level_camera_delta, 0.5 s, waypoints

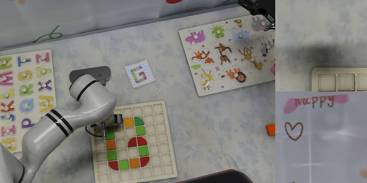R 283 737 475, -46 24 85, 88 2 47, 64. L -83 958 180, 2 100 0, 99 -2 13, 29. Camera 976, 0 96 28, 100 0 0

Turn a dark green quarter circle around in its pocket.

L499501500499500502491
